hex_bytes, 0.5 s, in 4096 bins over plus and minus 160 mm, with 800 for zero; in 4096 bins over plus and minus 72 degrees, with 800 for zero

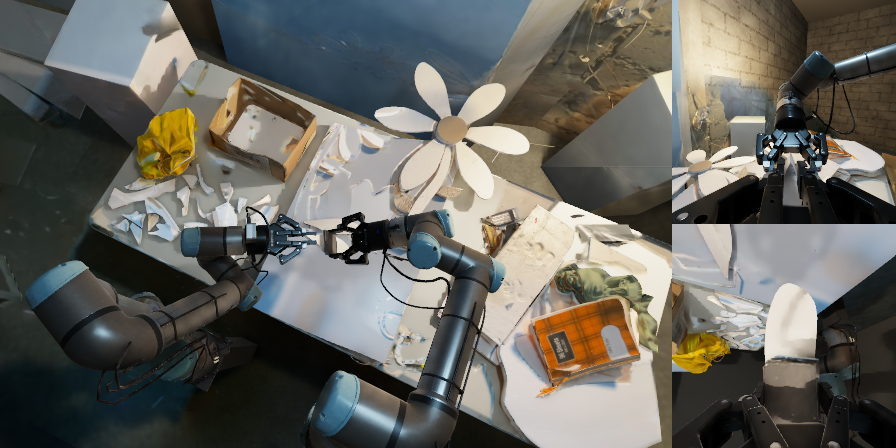R -3 1160 247, -90 42 -8, 6 -5 -100, 63. L -57 1113 251, 99 15 6, 6 0 -100, 17. Camera 1481, 1 97 25, 100 -1 0

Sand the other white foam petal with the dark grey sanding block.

BA48068317F57DE7FEBBE80A7FF7FE801804801FF9
